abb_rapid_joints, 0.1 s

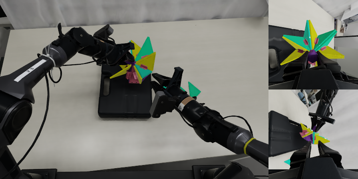R joints 34 74 -25 1 -25 -64, 300 -98 215, 79 52 -33, 49 -21 85, 22. L joints -24 114 -88 -48 47 2, 402 -11 184, 21 -68 -70, -7 -73 68, 26. Camera -4 2 762, 44 -5 -90, -3 -100 4
T_ROB_R: MoveAbsJ [34.3,73.8,-24.5,0.6,-24.8,-63.8], vmax, fine, tool0;
T_ROB_R: g_MoveTo 22.1;
T_ROB_L: MoveAbsJ [-24.3,113.6,-87.7,-48.3,46.7,2.2], vmax, fine, tool0;
T_ROB_L: g_MoveTo 25.9;

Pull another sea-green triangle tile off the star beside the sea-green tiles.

T_ROB_R: MoveAbsJ [34.0,75.4,-25.7,-0.2,-24.7,-63.1], vmax, fine, tool0;
T_ROB_R: g_MoveTo 21.5;
T_ROB_L: g_MoveTo 0.0;
